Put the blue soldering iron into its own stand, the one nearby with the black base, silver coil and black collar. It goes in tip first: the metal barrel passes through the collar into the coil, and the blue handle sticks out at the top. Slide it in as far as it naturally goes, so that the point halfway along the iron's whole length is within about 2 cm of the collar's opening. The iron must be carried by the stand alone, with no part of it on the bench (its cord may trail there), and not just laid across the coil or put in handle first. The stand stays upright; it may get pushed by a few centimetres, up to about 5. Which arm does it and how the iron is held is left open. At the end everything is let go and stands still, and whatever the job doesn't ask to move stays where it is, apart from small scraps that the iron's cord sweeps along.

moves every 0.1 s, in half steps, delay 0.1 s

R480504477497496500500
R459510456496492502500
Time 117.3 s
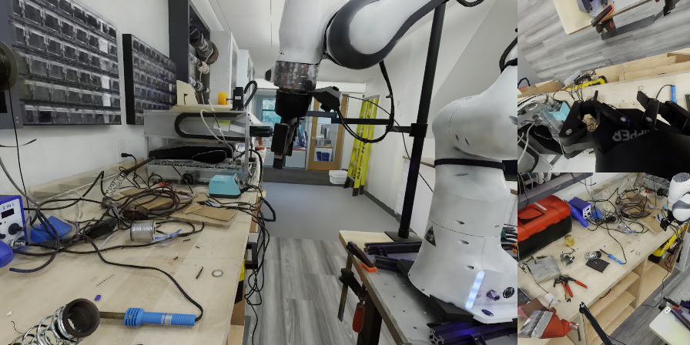C512 R515526394496597524467521408087e626418353

R450510448495490503500
R438514437493490502500
R429516435492490503500
R425518431492490503500
R422524428490490502500
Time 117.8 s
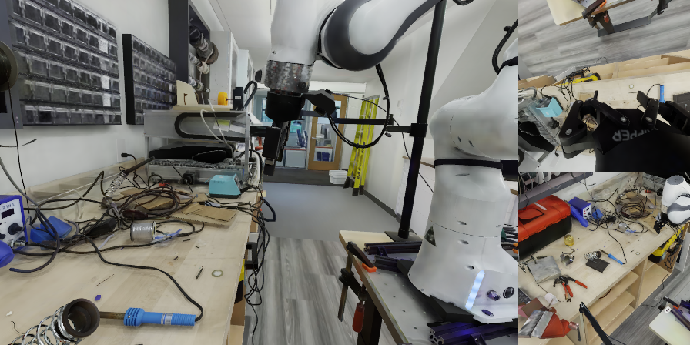C512 R509528386493598521473519405087e622417355

R420528427490490502500
R419530428490490502500
R419532428490490505500
R419534428490490505500
R422536428490490505500
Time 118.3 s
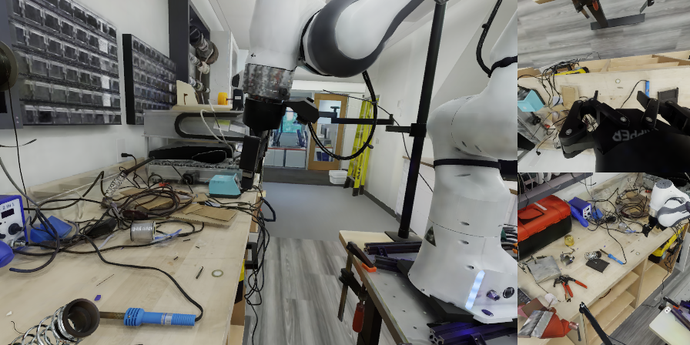C512 R497533373489598516481514403087e609415357

R422538428490490502500
R422540428490490502500
R422540428492490503500
R422544428490490505500
R422546428490490505500
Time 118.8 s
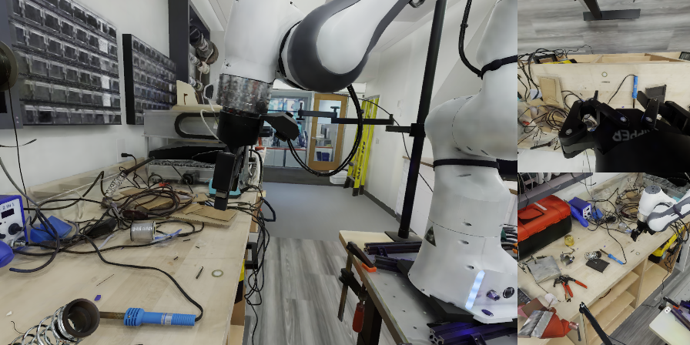C512 R484541360486598510490508401087e594415359

R423546430490490505500
R423548430490490505500
R425550431490490505500
R429550435493490505500
R442538451495492503500
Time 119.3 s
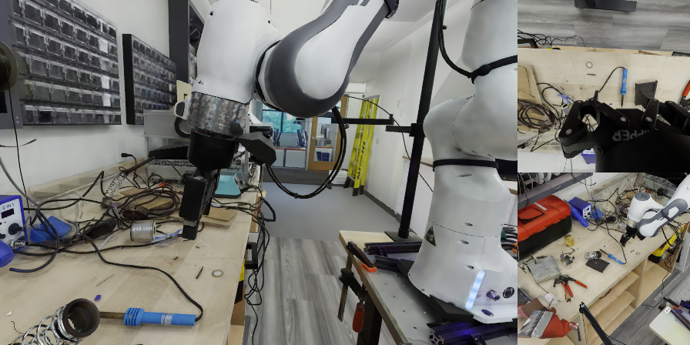C512 R473549347482598504498503400087e579417359

R448532459495494503500
R453526466
R457524470
R460520473500496503500
R466518475
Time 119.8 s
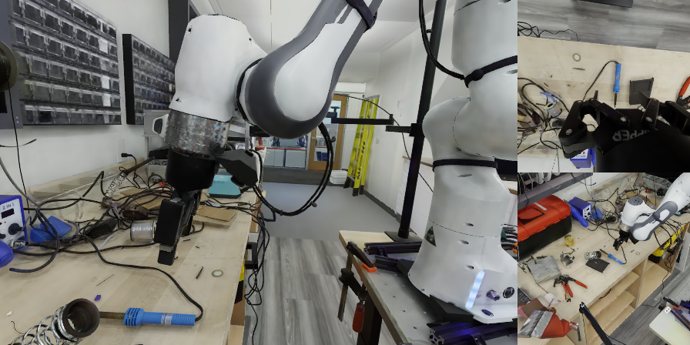C512 R467556341481598500501500400087e569421359

R468514479
R471512482499500504500
R472510483
R474510485
R475510486500498503500
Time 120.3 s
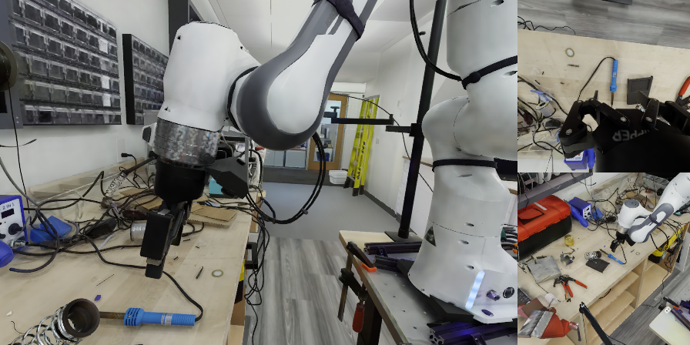C512 R464558338481598499503500400088e565423358

R477506490
R480502493
R483500495
R484498497
R486498498
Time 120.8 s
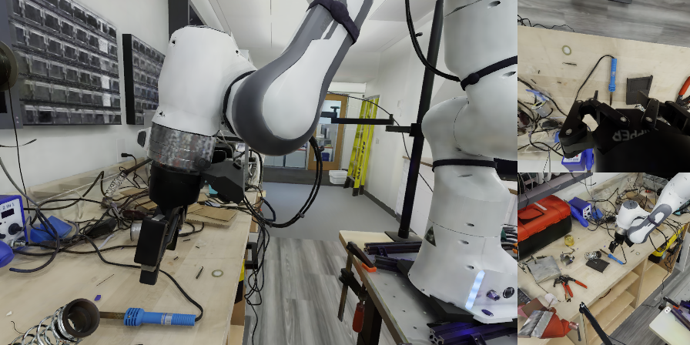C512 R463560336481598499503500400088e563424358

R489498498
R493500499
hold
hold
hold
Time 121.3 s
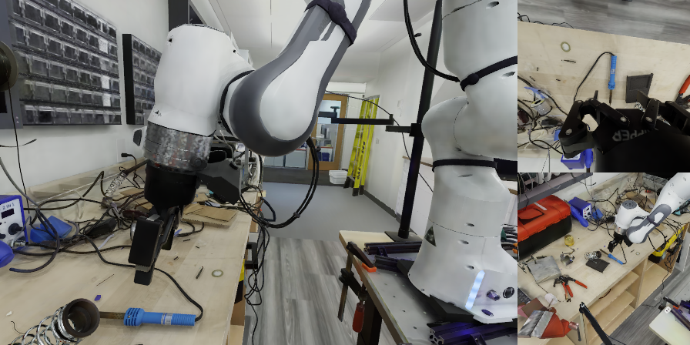C512 R461560336480598499504500400088e562424358

hold
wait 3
R503528500500500500462
R503558500500502500462
R503582500500502500464
R504590498499502499473
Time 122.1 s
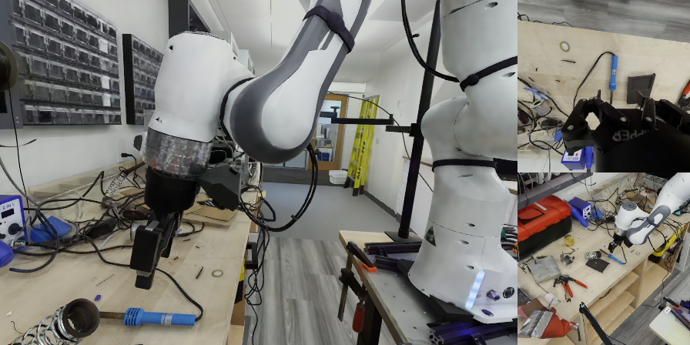C512 R461563336479598500503501400071e560426358

R504582498499500499483
R500556500499500499492
R496542499
R493530499
R493526499
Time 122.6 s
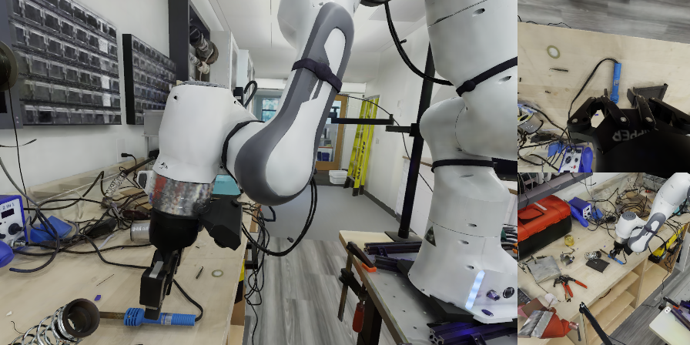C512 R462576336480598499503500400050e551431357

R496524499
R496522499
R496522499
R497520500
R497520500
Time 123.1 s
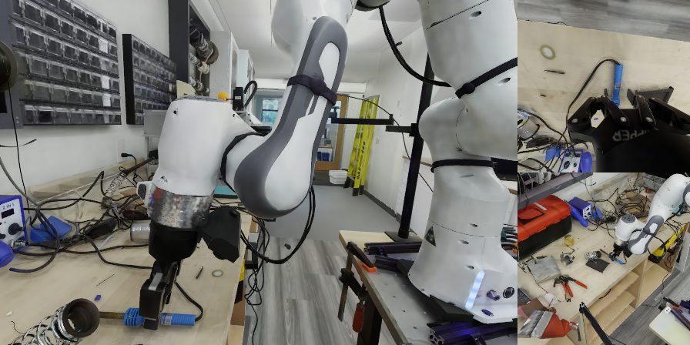C512 R462581336480598499503500400050e548434356

R497516500
R497510500
R496504499
hold
hold
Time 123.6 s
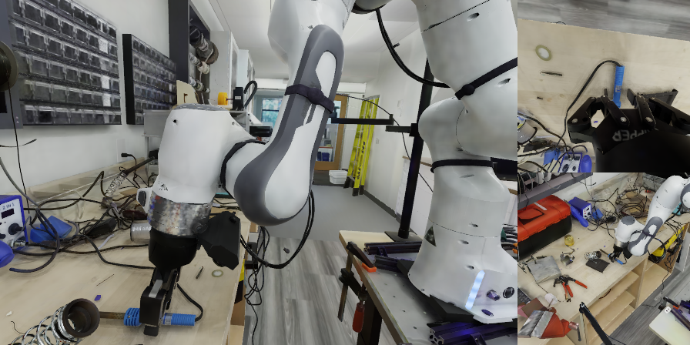C512 R461583336480598499503500400050e547435356

hold
hold
hold
hold
R501502501500500500460
R501500501500500500460
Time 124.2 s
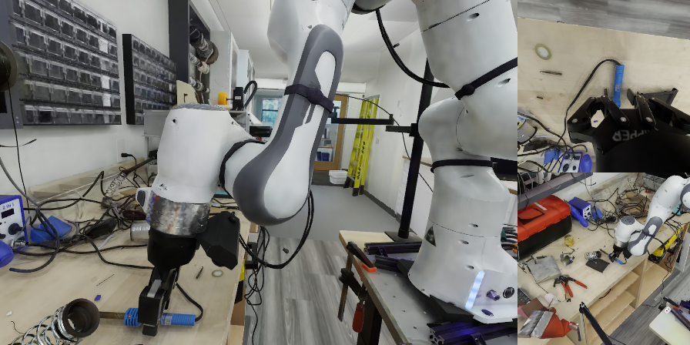C512 R461583336480598499503500400049e546436356

R500500500500500500460
R500500500500500500461
R500500500500500500470
R500500500500500500477
R500500500500500500477
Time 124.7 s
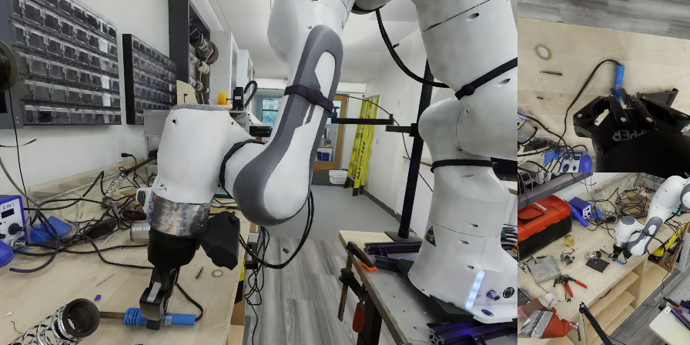C512 R461583336480598499503500400022e547435356

R500500500500500500477
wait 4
R510468495
R519436490500500497490
R536394484502500489490
R555358480503500479490
R573336481505500470490
R565370490503498476490
R567372490503496473490
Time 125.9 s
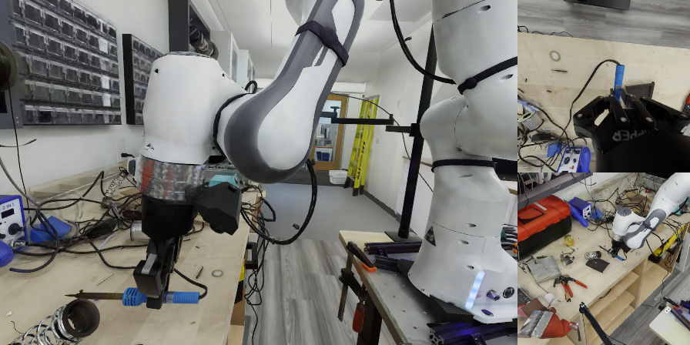C512 R465567331487599501501501400022e557428356

R576378484502496467490
R583368475502494459490
R584364462500490452490
R582364452500486446490
R572388443498484445490
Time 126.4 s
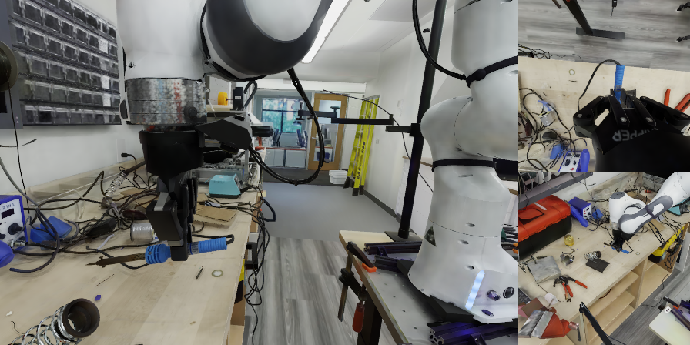C512 R476545328509599505502505400022e569421355

R560414435497484444490
R539452441493486451490
R521480446490488459490
R509498457491490465490
R508502461491492471490
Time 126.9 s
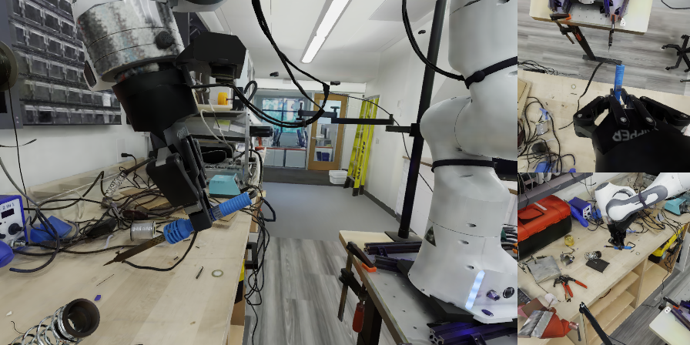C512 R484532320534594509509506401022e566423354

R508496461491492474490
R508490461491492474490
R509486465490492478490
R510484471490494484490
R511484478491494486490
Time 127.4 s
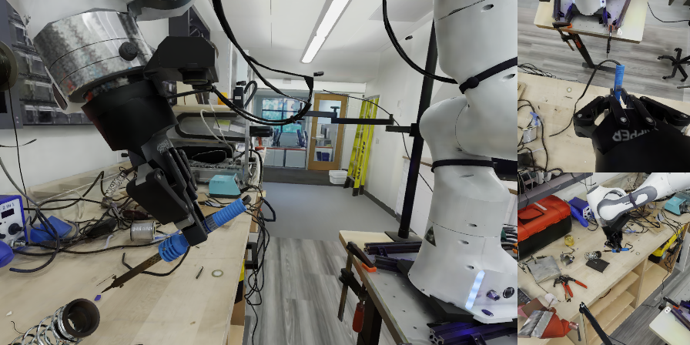C512 R484534317543590509511505401022e557428353

R513482482491496489490
R515480484492496491490
R516480482492496491490
R513484485493496493490
R508490491494496495490
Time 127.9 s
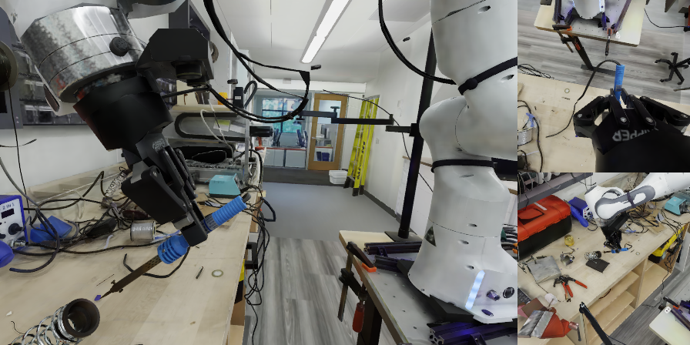C512 R484533315547588508513502401022e555429353

R504496498
hold
hold
hold
hold
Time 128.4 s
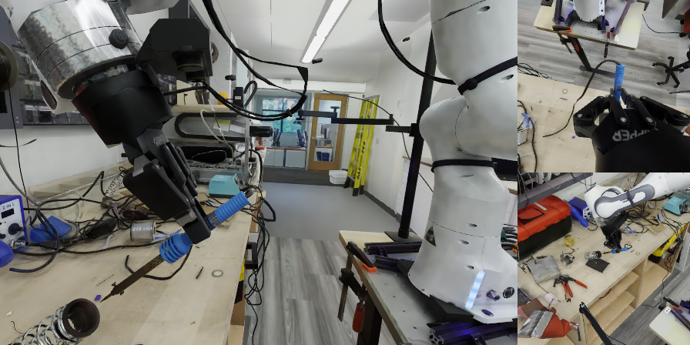C512 R485532314549587507514500401022e555429353

hold
hold
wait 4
R486510498
R471522496
R461530495
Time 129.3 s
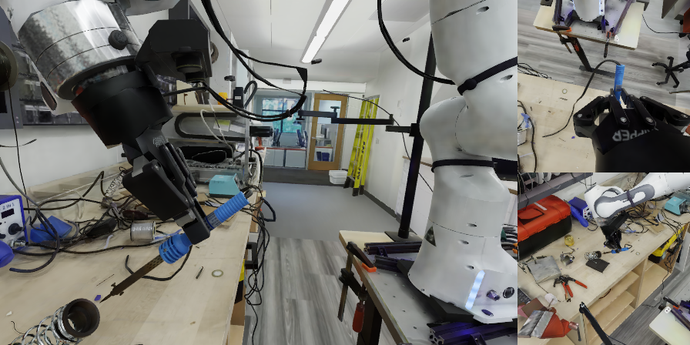C512 R485532314549587507514500401022e554430353

R454538497
R456536498
R460532502
R466524505506500502490
R472518505507500504490
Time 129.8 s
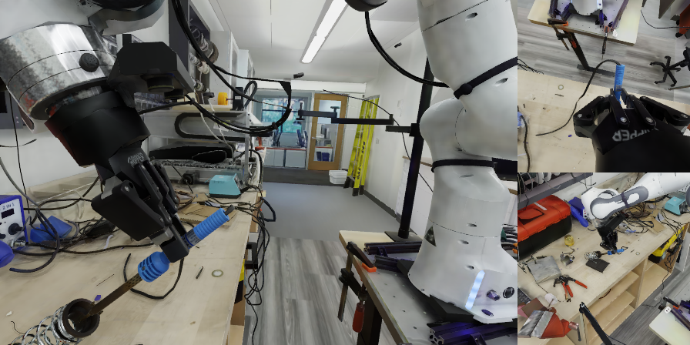C512 R479537312550587504513497401022e548434353

R476512506507500504490
R478510507507500504490
R479510506507500504490
R479512506507498504490
R481514507509498502490
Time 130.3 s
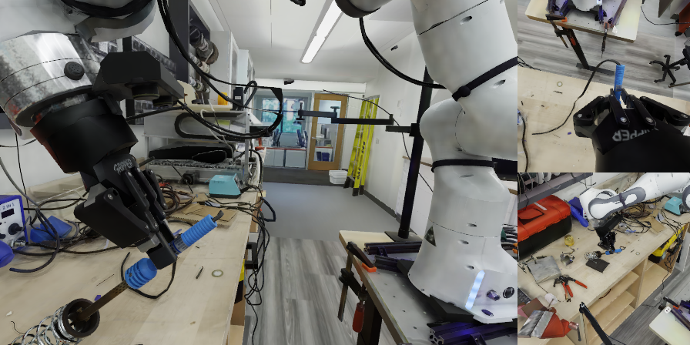C512 R476539312549587504513497401022e546437353

R481514507509498502490
R482514505509498502490
R482512505509498502490
R482512505509498502490
R482512505509498502490
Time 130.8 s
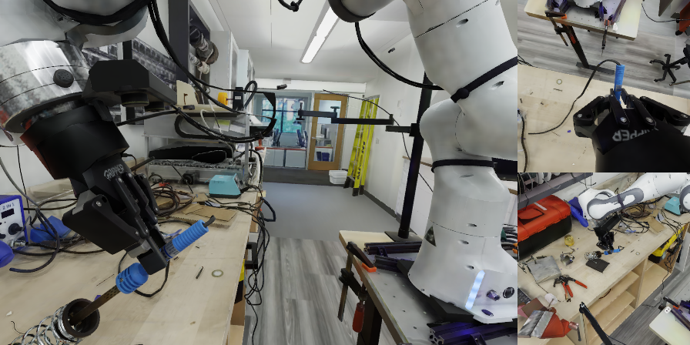C512 R474540312549587503513497401022e544438352

R480512504509500502490
R480512504509500502490
R480514504509500502490
R479514506509498502490
R482512505509498502490
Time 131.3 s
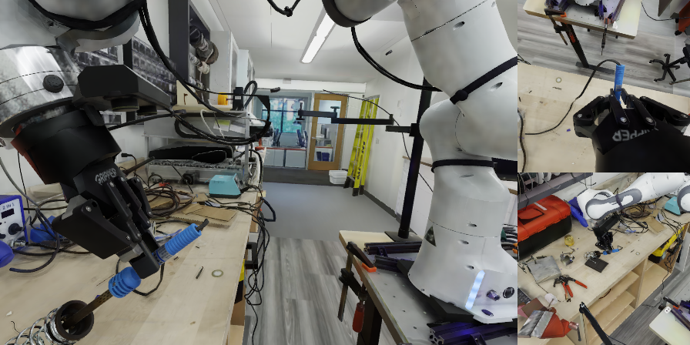C512 R472542312549587503513496401022e542441352

R488508505509498502490
R490506505509498502490
R492504506510498504490
R493504507510498504490
R493504507510498504490
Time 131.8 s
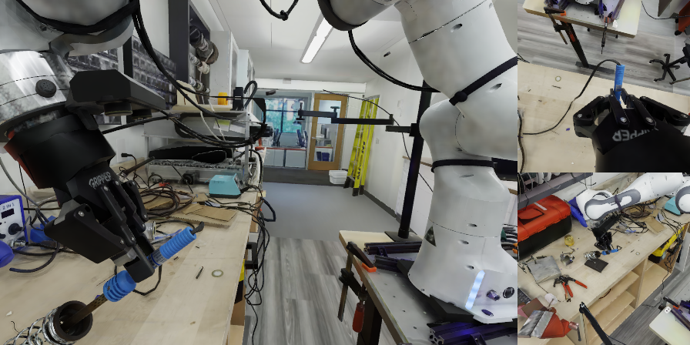C512 R470543311550587503513496401022e541442352

R495502506509500502490
R496502504
R497502503
hold
hold
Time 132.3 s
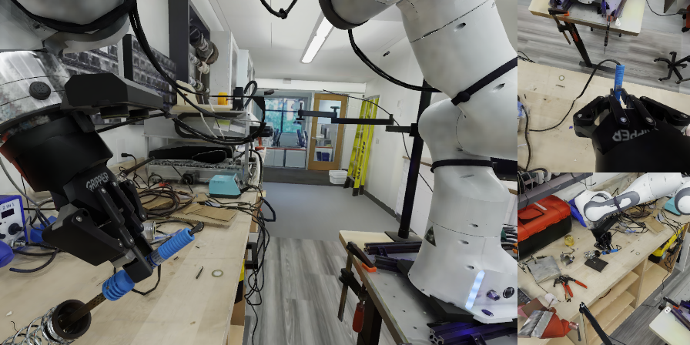C512 R470543312548587507514501401022e540443350

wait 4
R490506496
R477512493498502496490
R465518491500504494490
R458524490500504494490
R455528490500504494490
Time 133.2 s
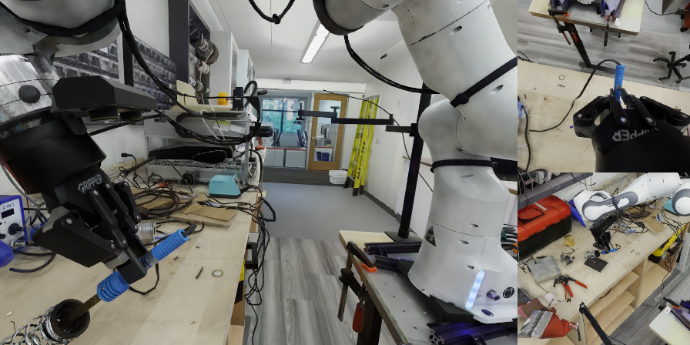C512 R467544312550586507512501401022e538446350

R457528488
R463524491
R468520491
R474516493
R477514493
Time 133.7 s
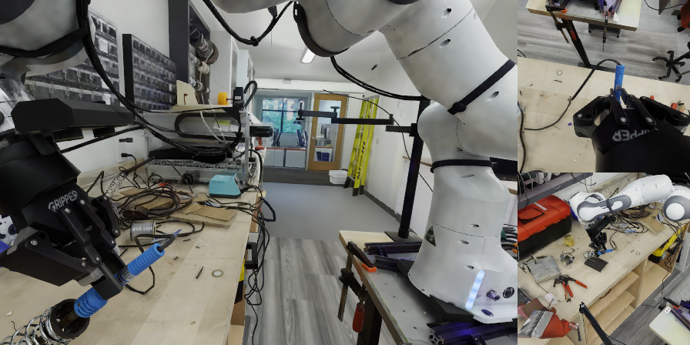C512 R462548311552585506511500401022e532454349

R478512494
R478512494
R484510494
R483510495
R483512495
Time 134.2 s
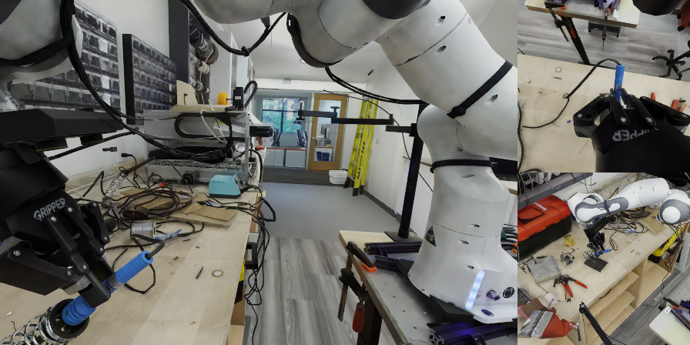C512 R459550311552585506511500401022e530459347

R487510497
R489508498
R493504499
R496502499
R496502499
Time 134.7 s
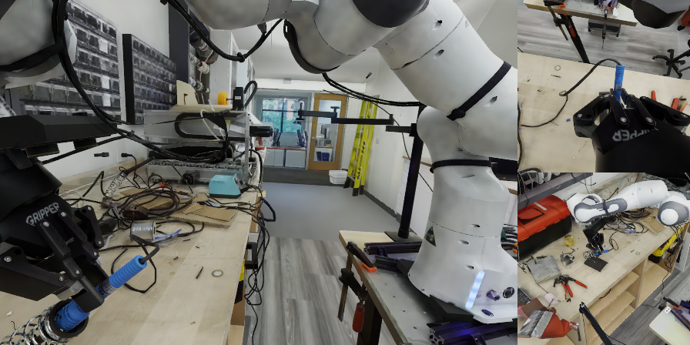C512 R457551310552585506510500401022e529461347

R496502499
R496502499
hold
hold
hold
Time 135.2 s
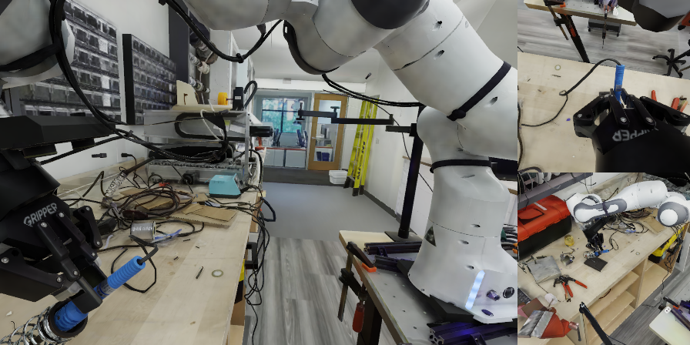C512 R457552310552585506511501401022e529462346

hold
hold
R500500500499500499527
R500500500499500499527
R500500500499500499527
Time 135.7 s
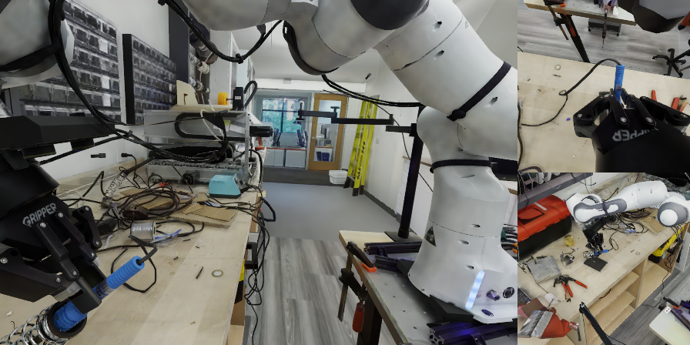C512 R456552310552585506510501401026e528462346

R501500501499500499520
R503500500499498499512
hold
hold
hold
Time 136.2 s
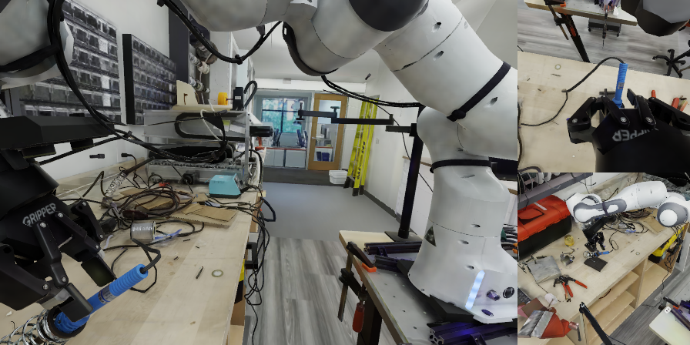C512 R456552310552585506511500401049e528463346

hold
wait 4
R504462498
R507424498
R518380500
R530350500
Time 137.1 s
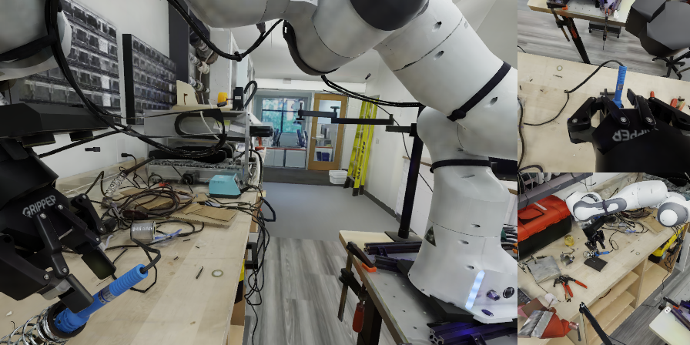C512 R457549311553585506511500401049e528462346

R528380498
R524422500
R518468500
R517498499
R517508499
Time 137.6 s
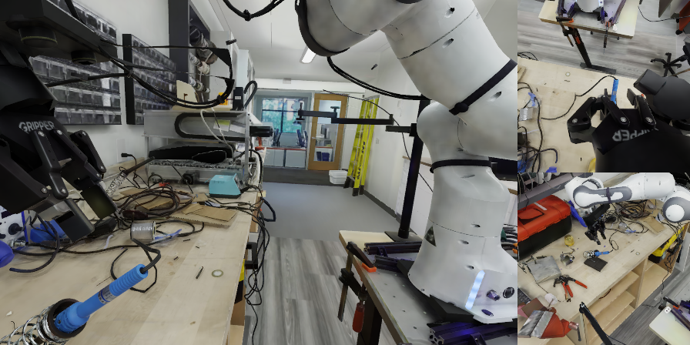C512 R458530311551586507513500401049e533454347

R516506500
R511502499
R506498500
R501494499
R498494496
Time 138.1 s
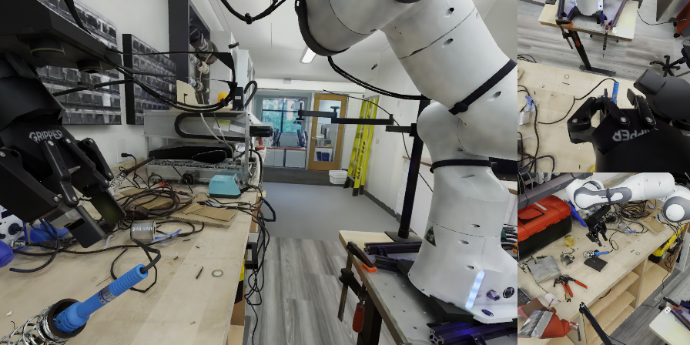C512 R461531311554584506512500401049e533454347

R498496496
hold
hold
R497504500
R497504500
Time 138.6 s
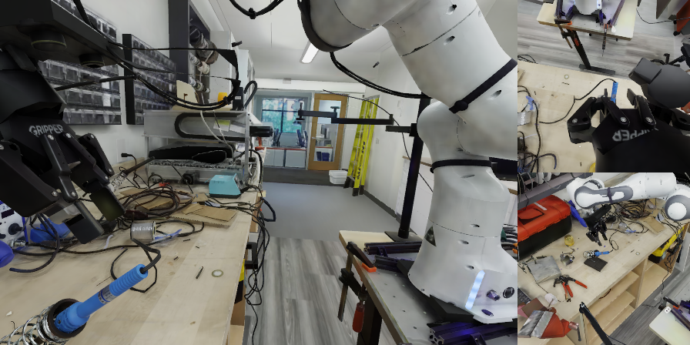C512 R461530310552585506511500401049e534452348

hold
hold
hold
hold
hold
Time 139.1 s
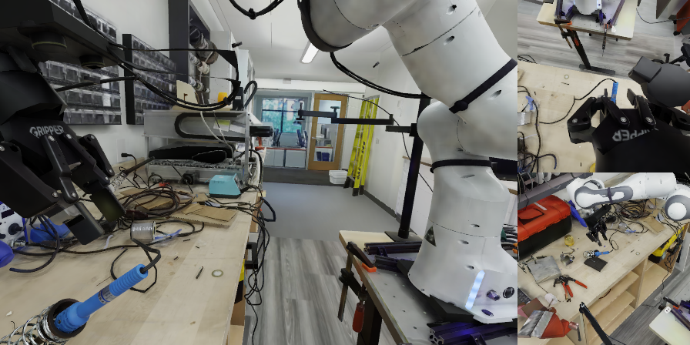C512 R461530311552585506511500401049e534452348

hold
hold
hold
hold
hold
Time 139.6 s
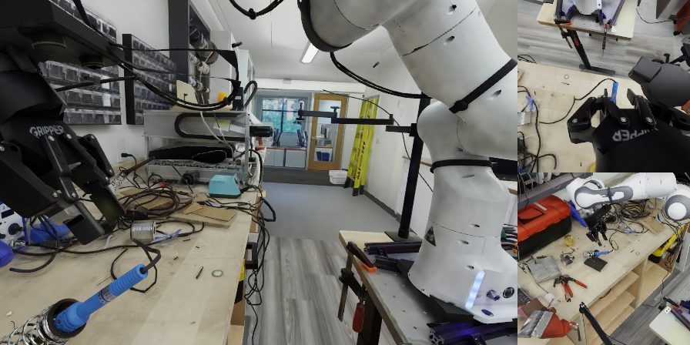C512 R461530311552585506511500401049e534452348

hold
hold
hold
hold
hold
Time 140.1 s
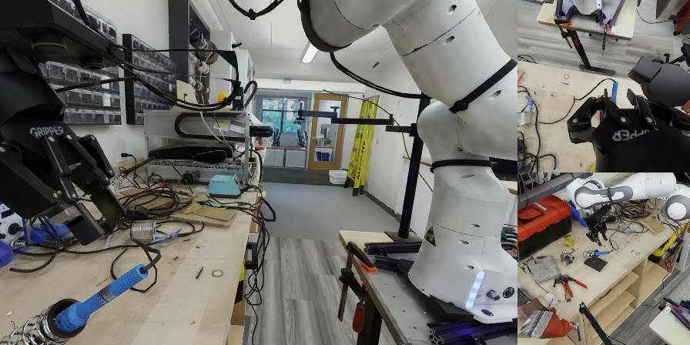C512 R461530311552585506511500401049e534452348

done
